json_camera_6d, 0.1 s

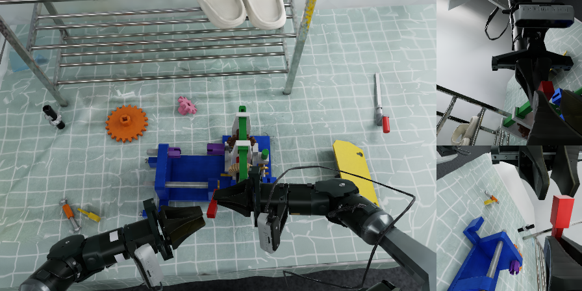R 3 100 704, -97 -1 24, -14 -79 -60, 5. L -40 132 669, 94 -29 17, 14 79 60, 21. Camera 899, -1 -43 -90
{"right": {"position": [0.003, 0.100, 0.704], "rotation": [-0.197, 0.613, -0.765, -0.140, -0.790, -0.597], "gripper": 0.005}, "left": {"position": [-0.040, 0.132, 0.669], "rotation": [0.306, 0.542, -0.782, 0.140, 0.788, 0.600], "gripper": 0.021}}

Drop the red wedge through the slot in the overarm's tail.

{"right": {"position": [0.003, 0.100, 0.704], "rotation": [-0.197, 0.614, -0.764, -0.141, -0.789, -0.598], "gripper": 0.000}, "left": {"position": [-0.029, 0.126, 0.675], "rotation": [0.332, 0.538, -0.775, 0.144, 0.783, 0.605], "gripper": 0.020}}
